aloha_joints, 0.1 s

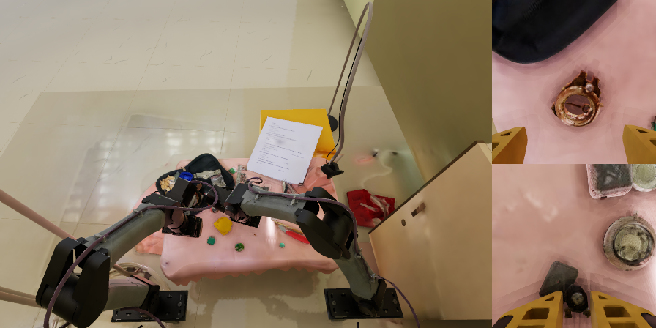R joints 58 126 93 -55 23 78, 273 14 19, 33 -18 -92, -35 -94 6, 14. L joints -24 77 41 -45 -3 -16, 218 225 45, 17 -1 -98, -13 -99 -1, 61. Camera -114 20 894, 57 1 -82, -1 -100 -1
[-0.416, 1.346, 0.720, -0.777, -0.058, -0.272, 0.66, 1.013, 2.208, 1.619, -0.962, 0.393, 1.355, 0.15]

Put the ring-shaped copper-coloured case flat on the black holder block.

[-0.423, 1.351, 0.735, -0.799, -0.054, -0.266, 0.66, 1.016, 2.178, 1.612, -0.923, 0.430, 1.355, 0.09]
